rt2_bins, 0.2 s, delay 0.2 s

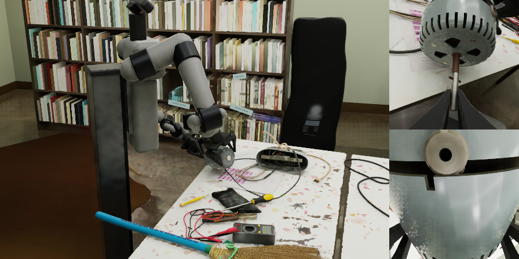R 373 -52 84, 47 -5 -88, 82 38 42, 89. L 324 101 36, 15 -93 -33, -90 -27 34, 9. Base. Camera -393 -1579 826, 35 87 -34, 93 -38 0

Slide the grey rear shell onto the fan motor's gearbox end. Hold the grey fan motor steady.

0 128 128 126 130 128 128 121 128 127 129 131 128 128 255 128 128 128
